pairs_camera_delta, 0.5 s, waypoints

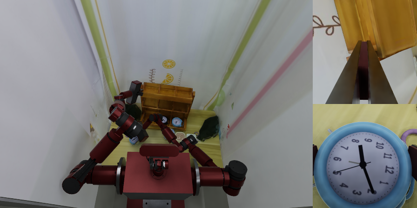R -191 301 1443, -56 67 49, -45 -74 50, 86. L -115 -105 1274, 40 -22 89, -32 88 36, 0. Camera 1401, 2 -57 -82

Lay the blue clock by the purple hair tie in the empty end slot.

R: position x=+3 y=-29 z=-44 rotation rx=+0.2 ry=+1.1 rz=+1.3 grip=-41 | L: rotation rx=+0.0 ry=+0.0 rz=+0.0
